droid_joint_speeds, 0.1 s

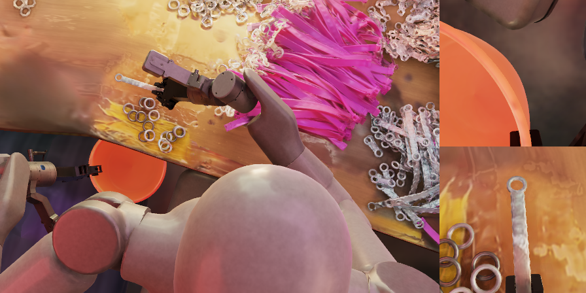R joints 28 -9 -56 -81 -10 47 45, 314 283 40, 2 74 -67, 100 -3 0, 12. L joints 74 38 -43 -107 105 -60 19, 78 403 -56, 23 -42 -87, -43 76 -48, 8. Camera 70 60 1047, 15 4 -99, 28 -96 0

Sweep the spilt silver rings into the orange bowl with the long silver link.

[-0.09, 0.00, -0.01, 0.15, 0.00, -0.20, -0.09, 1.00, -0.02, -0.01, 0.00, 0.00, 0.01, -0.01, 0.00, 1.00]
